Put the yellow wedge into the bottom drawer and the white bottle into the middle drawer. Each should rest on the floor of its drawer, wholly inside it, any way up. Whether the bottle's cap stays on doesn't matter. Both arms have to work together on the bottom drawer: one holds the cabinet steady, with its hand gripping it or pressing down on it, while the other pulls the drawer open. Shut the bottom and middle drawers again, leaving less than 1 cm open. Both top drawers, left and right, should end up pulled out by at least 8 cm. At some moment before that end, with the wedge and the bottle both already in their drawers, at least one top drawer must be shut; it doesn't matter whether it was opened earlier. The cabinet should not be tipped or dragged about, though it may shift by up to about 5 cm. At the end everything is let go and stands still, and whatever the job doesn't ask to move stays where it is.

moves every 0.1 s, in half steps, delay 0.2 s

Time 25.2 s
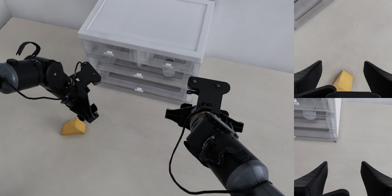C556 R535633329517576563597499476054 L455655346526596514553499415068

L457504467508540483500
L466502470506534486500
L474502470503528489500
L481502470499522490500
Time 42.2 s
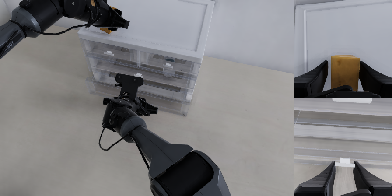C556 R492669359515575564597500477029 L476612397536571560587499450049

R478500419 L493564490484500509500
R479500421 L495564489484500509500
R479500421 L495564489484502509500
R485500442 L495562489484500509500
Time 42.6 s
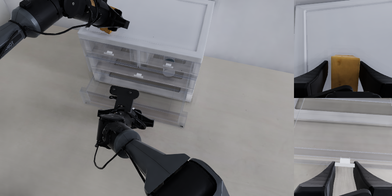C556 R488669348515576564597500477029 L476612397536571560587499450049

R487500448 L496564487484502509500
R487500450 L494564487484502509500
R487500450 L494564487484500509500
R490500453 L495564489482500510500
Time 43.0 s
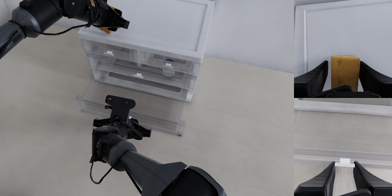C556 R487669341515576564597500477029 L476612397536571561587499450049

R491498457 L495564489482500510500
R492498459 L495562489482500510500
R491498461 L497560488484500509500
R491500461 L497560488484500509500
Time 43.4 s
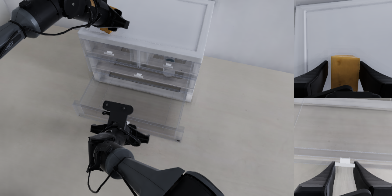C556 R486669338515576564597500477029 L476612397536571561587499450049

R492500461 L495562491484500509500
R494498466 L495562491484500509500
R496498472 L495560491484500509500
R497498476 L495560491484500509500
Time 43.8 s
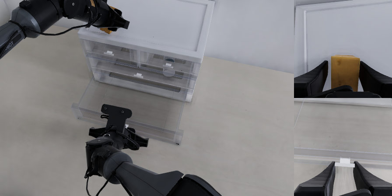C556 R485669335515576564597500477029 L476612397536571561587499450049

R498498478 L495560491484500509500
R498498478 L495562491484500509500
R499498484 L495562491484500509500
R501498489 L495560491484500509500
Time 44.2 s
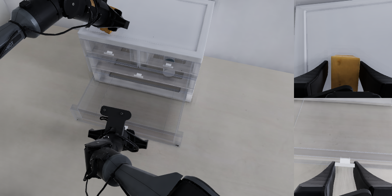C556 R484669333516576564597500476029 L476612397536571561587499450049

R503498495 L495560491484500509500
L495560491484500509500
L495562491484500509500
L495562491484500509500
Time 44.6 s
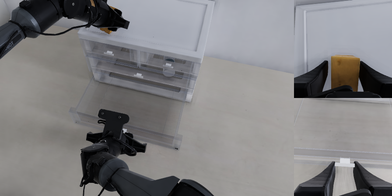C556 R484669332517575564597499476029 L476612397536571561587499450049

L495560491484500509500
L498520494484500509500
L499480498484500509500
L499484498486500508500
L497490497491500505500
L500490500498500501495
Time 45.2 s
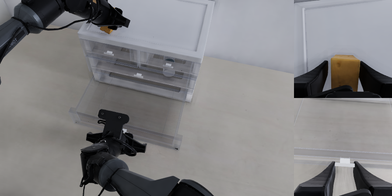C556 R484669332517575564597499476029 L476612396533577555586499450049

L501490502500500500495
L502490501502500499492
L502490501502500499492
L501490502501500498492
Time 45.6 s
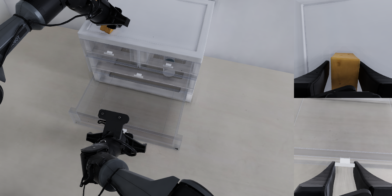C556 R484669332517575564597499476029 L476612396532578554586499450040

L501492502502500499492
L501492502502500499492
L501492502502500499492
L501492502501500498492
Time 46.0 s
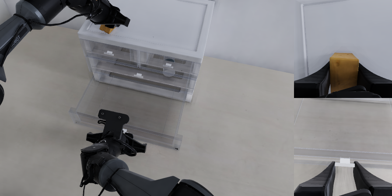C556 R484669332517575564597499476029 L476612396532578553586499450029

L501494502501500498492
L502494499502500499492
L500494500502500499492
L501494502502500499495
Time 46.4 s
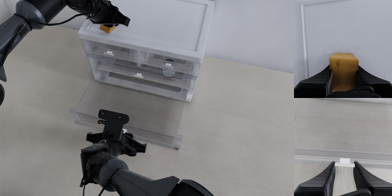C556 R484669332517575564597499476029 L476612396532578553586499450024

L501496502502500499495
L502496499502500499506
hold
hold
